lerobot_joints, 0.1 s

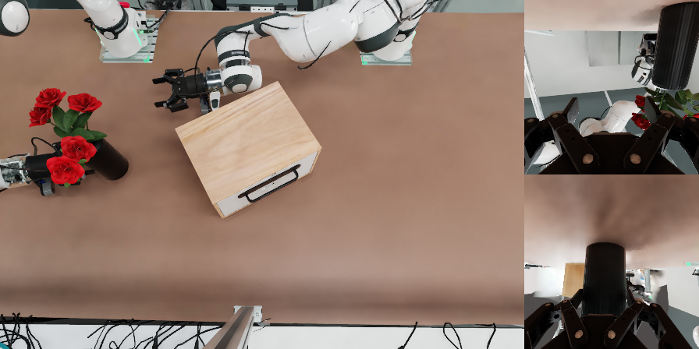R joints -17 52 -7 -86 53 74 28, 525 -506 99, -31 91 -27, -95 -32 0, 89. L joints -32 68 -46 -79 -148 142 18, 312 -322 148, 20 -98 -1, 98 20 1, 88. Camera 894 47 1022, -33 -1 -94, -1 100 -1
{"right_j1.pos": -17.1, "right_j2.pos": 52.4, "right_j3.pos": -7.2, "right_j4.pos": -86.1, "right_j5.pos": 52.6, "right_j6.pos": 73.8, "right_j7.pos": 28.0, "right_grip.pos": 100, "left_j1.pos": -32.5, "left_j2.pos": 68.5, "left_j3.pos": -45.7, "left_j4.pos": -79.2, "left_j5.pos": -148.0, "left_j6.pos": 142.2, "left_j7.pos": 17.8, "left_grip.pos": 100}

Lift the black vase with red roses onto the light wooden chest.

{"right_j1.pos": -14.4, "right_j2.pos": 48.8, "right_j3.pos": -7.1, "right_j4.pos": -92.7, "right_j5.pos": 48.8, "right_j6.pos": 74.1, "right_j7.pos": 24.4, "right_grip.pos": 100, "left_j1.pos": -32.1, "left_j2.pos": 69.5, "left_j3.pos": -46.7, "left_j4.pos": -78.0, "left_j5.pos": -147.6, "left_j6.pos": 142.9, "left_j7.pos": 18.5, "left_grip.pos": 100}
